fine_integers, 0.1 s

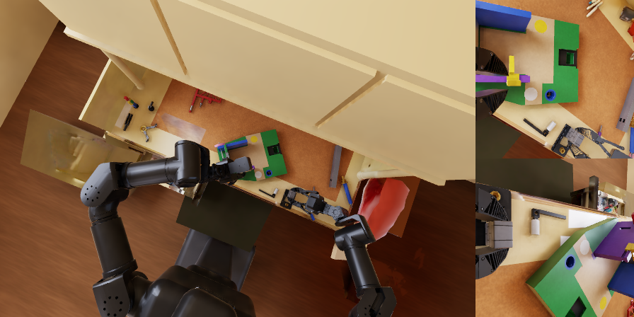R 472 -206 28, 2 71 -70, 100 0 3, 32. L 480 53 160, 28 -40 -87, -81 -58 1, 18. Camera 413 46 1126, 11 4 -99, 38 -93 0
47155,-20586,2812,-17569,-17723,-7639,3186,47981,5315,16001,25146,-12903,6532,1777

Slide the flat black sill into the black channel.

47118,-20692,3219,-17569,-17723,-7639,0,47981,5314,15979,25143,-12904,6541,1834
